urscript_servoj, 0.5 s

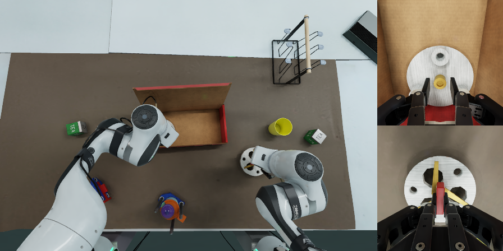R joints 16 -9 -3 -147 -1 138 -99, 426 -304 62, -1 0 -100, 91 41 -1, 13. L joints -41 21 9 -109 -5 131 60, 555 110 41, 0 -2 -100, -100 -8 0, 36. Camera 458 11 882, 15 -2 -99, 1 -100 2
servoj([0.2764, -0.1644, -0.0569, -2.5624, -0.0229, 2.4093, -1.7311]) # right
rq_move(218) # right
servoj([-0.7114, 0.3742, 0.1523, -1.8996, -0.0828, 2.2927, 1.0441]) # left
rq_move(152) # left

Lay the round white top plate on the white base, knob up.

servoj([0.3296, -0.2164, 0.0236, -2.2953, -0.0062, 2.1005, -1.6137]) # right
rq_move(254) # right
servoj([-0.7267, 0.2004, 0.1720, -1.8876, 0.0063, 2.0688, 0.9876]) # left
rq_move(38) # left
